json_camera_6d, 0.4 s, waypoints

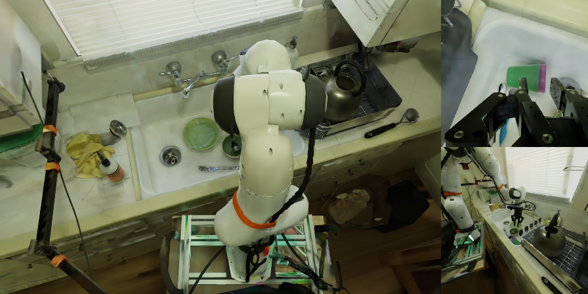R 212 -85 1159, 35 68 64, -79 58 -19, 34. Camera 1075, 0 -45 -89
{"arm": {"position": [0.212, -0.085, 1.159], "rotation": [0.503, 0.445, -0.741, -0.792, 0.580, -0.189], "gripper": 0.034}}

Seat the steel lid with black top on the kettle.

{"arm": {"position": [0.118, 0.004, 1.283], "rotation": [0.451, 0.271, -0.851, -0.805, 0.534, -0.257], "gripper": 0.034}}
